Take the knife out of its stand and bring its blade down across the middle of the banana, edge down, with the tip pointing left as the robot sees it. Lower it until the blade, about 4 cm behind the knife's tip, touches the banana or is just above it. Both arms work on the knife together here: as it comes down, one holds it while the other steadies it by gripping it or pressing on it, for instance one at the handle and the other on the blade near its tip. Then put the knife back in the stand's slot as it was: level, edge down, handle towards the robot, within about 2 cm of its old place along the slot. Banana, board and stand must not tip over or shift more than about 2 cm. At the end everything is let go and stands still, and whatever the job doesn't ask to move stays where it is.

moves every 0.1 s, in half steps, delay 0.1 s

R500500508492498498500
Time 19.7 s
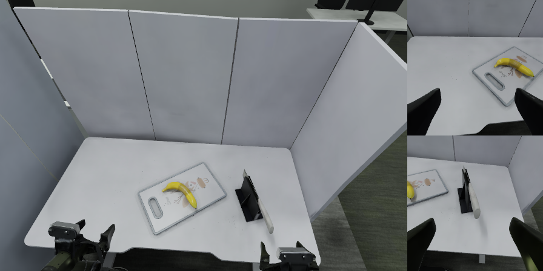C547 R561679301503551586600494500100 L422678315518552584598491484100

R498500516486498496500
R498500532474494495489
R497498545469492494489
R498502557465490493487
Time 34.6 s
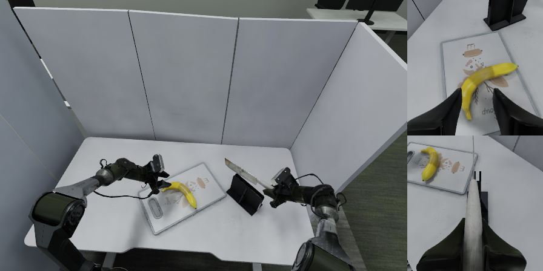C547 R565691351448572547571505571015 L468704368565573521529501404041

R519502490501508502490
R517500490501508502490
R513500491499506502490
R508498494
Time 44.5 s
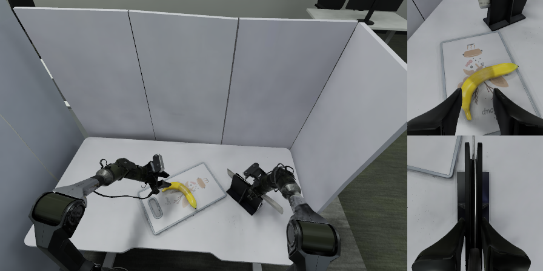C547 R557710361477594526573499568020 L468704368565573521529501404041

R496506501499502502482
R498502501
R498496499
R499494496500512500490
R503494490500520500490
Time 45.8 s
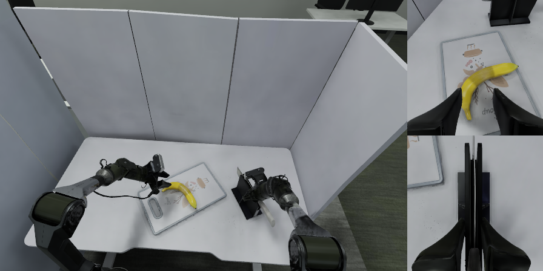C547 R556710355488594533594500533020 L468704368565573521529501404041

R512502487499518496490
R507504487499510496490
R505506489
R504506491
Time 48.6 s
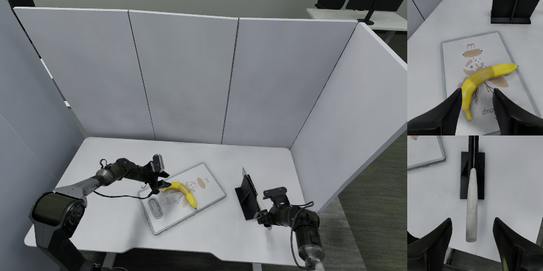C547 R564694329492591541597498524054 L468704368565573521529501404041

R497496497
R497496497
R496496499
R496498499
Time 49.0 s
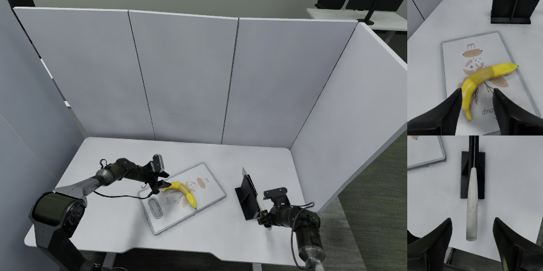C547 R564694328492591542597498524054 L468704368565573521529501404041

hold
hold
hold
hold
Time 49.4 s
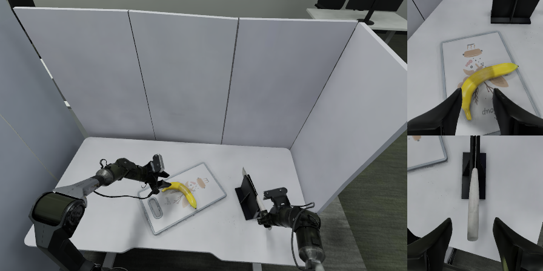C547 R563694328491590542597499524054 L468704368565573521529501404041

R497514512494502498500
R494528523486502496500
R493542533485502496492
R499546543487504495492
R502540540493502494490
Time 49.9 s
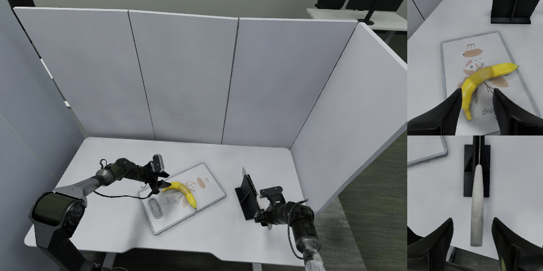C547 R562699330490594534597501524049 L468704368565573521529501404041

R502530533499502496493
R502518525503500497493
R501512519
R503508513503500497462
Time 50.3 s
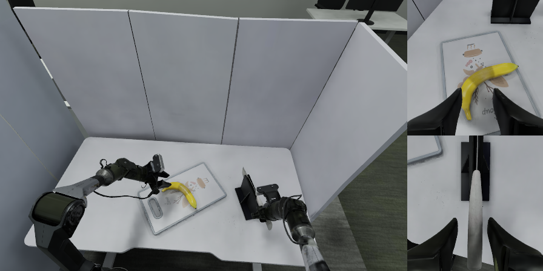C547 R561704334492594532597501523038 L468704368565573521529501404041

R502506509501500496463
R502504507501500496479
R502504507501500498483
R502504507501500498483
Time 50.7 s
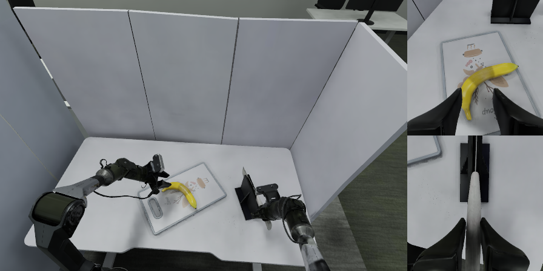C547 R561704334492594532597500523018 L468704368565573521529501404041

R503504505501500498483
R501496504
R501488502
R501476502
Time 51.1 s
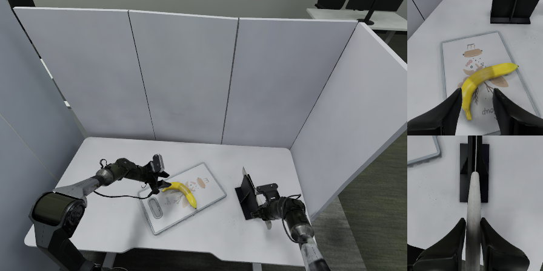C547 R561704335493594533597500523018 L468704368565573521529501404041

R501464502
R501452502
R501444504
R499438504
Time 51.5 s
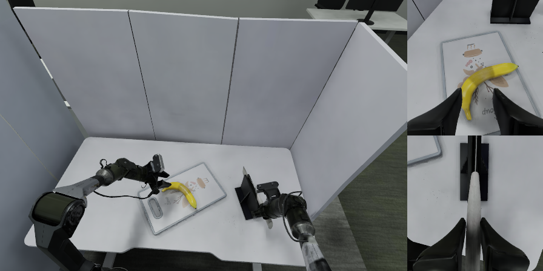C547 R562701335493595530597500523018 L468704368565573521529501404041

R499436504
R499434502
R499432502
R500438500
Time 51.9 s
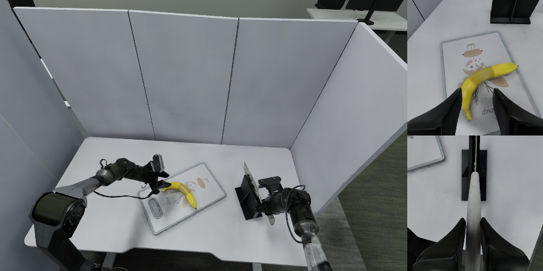C547 R562693335493595530597500523018 L468704368565573521529501404041

R500442500
R500458500
R500470500
R500480500
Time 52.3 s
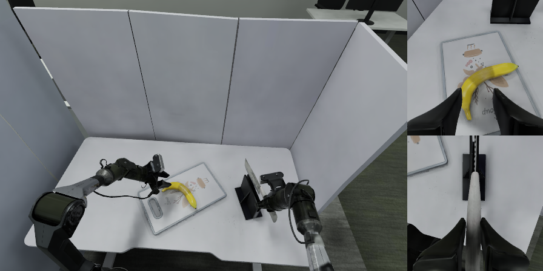C547 R562687335493595530597500523018 L468704368565573521529501404041

R499482502
R499484502
R499490502
R500496500
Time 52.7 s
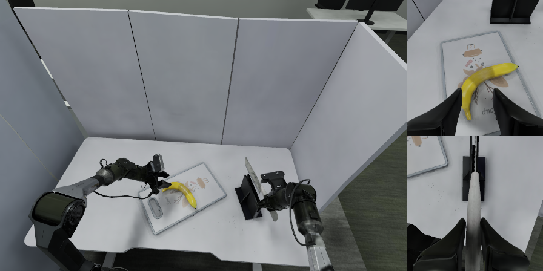C547 R562685335493595532597500523018 L468704368565573521529501404041

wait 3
R494500509501490498490
R485500517501482498490
R475502531501468496490 L500500500502502501500
R467508541501458496490
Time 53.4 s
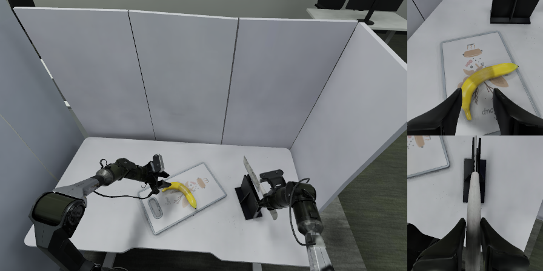C547 R561684336492594532596498527018 L468704368565573521529501404041

R460512550501450496490 L500502500
R455512552503448497490 L500502500501504502500
R454512556505448497490
R454514556505448497490 L500504500501504502500
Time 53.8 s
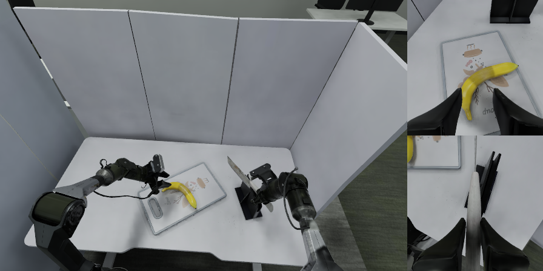C547 R556685343488595529585495552018 L467704368565573521528502404041

R455516554506448500490 L500504500503506503500
R455518554506448500490 L500502500503506503500
R455520554506448500490 L500502500503506505500
R453520554506450500490 L500502500503506505500
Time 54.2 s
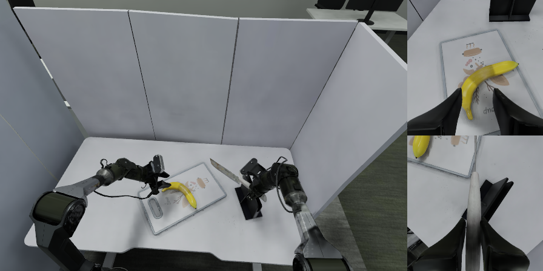C547 R551688351481595526567493574018 L467705368564574520526504404041

R453522554506450500490 L500502500503506505500
R453522552506450502490 L498504499503506503500
R453522552506448502490
R454522550506448502490 L499504498501504502500
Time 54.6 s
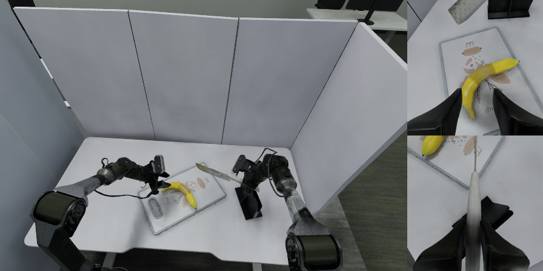C547 R545691360476594522543490590018 L467705368563575520523506403041

R452522548506448502490 L499502498501504502500
R453524544503448503490 L499502498
R455524540503450503490 L501502498501504502500
R456522536501454504490
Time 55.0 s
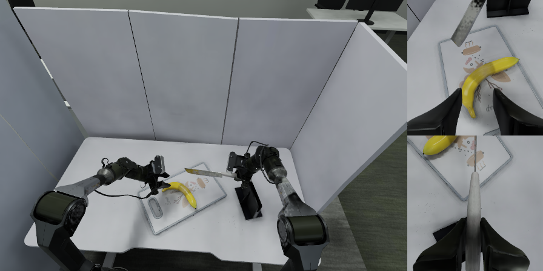C547 R539695370471594519517485597018 L467706368563576519521507403041

R465518524499464504490
R469516517499470504490 L500502500501504502500
R472514513499474504490
R474512512499476504490
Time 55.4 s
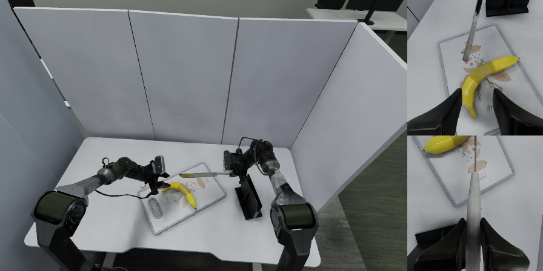C547 R535697377467593515497483598018 L467706368562576519520508402041

R477510510497478505490
R480508507497482505490
R480508505497484505490
R481510503497484503490
